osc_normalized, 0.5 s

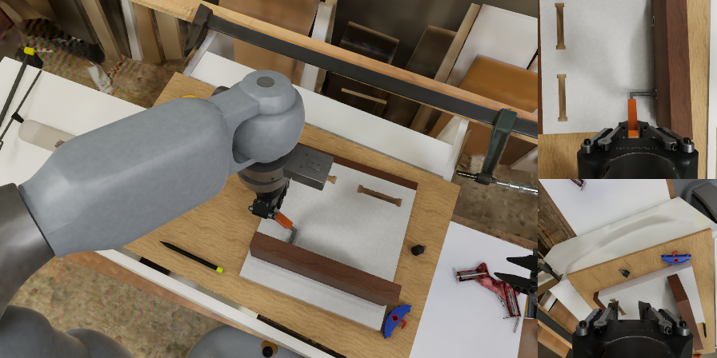R 399 -263 572, 20 49 -85, -93 37 0, 29. L 360 94 474, -3 -10 -99, -100 -4 3, 14. Camera 167 18 1161, 34 15 -93, 42 -91 0

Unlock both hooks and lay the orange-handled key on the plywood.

[0.000, 0.000, 0.000, 0.000, 0.000, 0.000, 0.41, -0.004, 0.005, -0.004, -0.009, 0.001, 0.002, 0.43]
